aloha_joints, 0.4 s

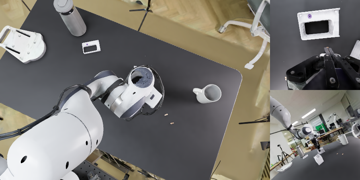R joints -7 20 -5 -127 4 145 38, 532 -112 96, -2 0 -100, 81 59 -2, 4. Camera 400 -163 964, 18 9 -98, 47 -88 0
[-0.119, 0.345, -0.083, -2.223, 0.075, 2.538, 0.671, 0.05]

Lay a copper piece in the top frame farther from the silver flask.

[-0.070, 0.276, -0.047, -2.314, 0.048, 2.584, 0.661, 0.00]
